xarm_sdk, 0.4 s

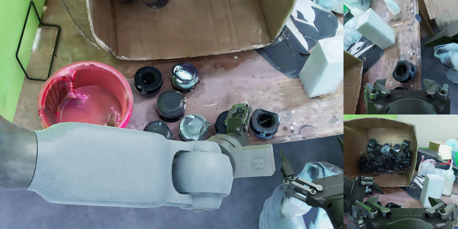R 421 -219 151, 95 12 -28, 13 -99 0, 103. L 491 -146 66, 52 -46 -72, -83 -8 -55, 81. Camera 117 51 967, 42 -4 -90, -9 -100 0
right.set_servo_cartesian([421.2, -219.4, 151.4, -179.3, -74.0, 6.5])
right.set_gripper_position(850)
left.set_servo_cartesian([491.1, -145.6, 65.9, -142.9, -24.9, -102.2])
left.set_gripper_position(667)

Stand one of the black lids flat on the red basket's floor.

left.set_servo_cartesian([505.2, -154.6, 70.0, -164.9, -29.9, -77.4])
left.set_gripper_position(674)
